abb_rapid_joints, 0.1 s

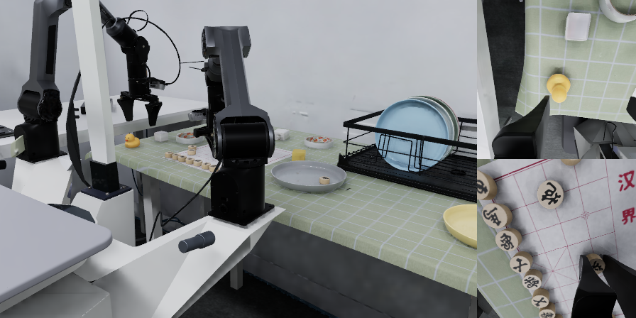R joints 44 140 -109 -1 60 -20, 363 29 18, 2 3 -100, 89 -45 1, 23. L joints 3 104 -61 -1 51 0, 324 301 91, 0 0 -100, -4 -100 0, 99. Camera -567 -676 372, 79 54 -30, 57 -82 0
T_ROB_R: MoveAbsJ [43.8,140.3,-109.2,-1.1,59.7,-20.4], vmax, fine, tool0;
T_ROB_R: g_MoveTo 23.3;
T_ROB_L: MoveAbsJ [3.0,103.7,-61.4,-1.0,50.7,0.1], vmax, fine, tool0;
T_ROB_L: g_MoveTo 99.2;

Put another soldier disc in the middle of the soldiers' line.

T_ROB_R: MoveAbsJ [43.7,139.6,-108.3,-1.7,58.6,-19.9], vmax, fine, tool0;
T_ROB_R: g_MoveTo 16.5;
T_ROB_L: g_MoveTo 99.3;
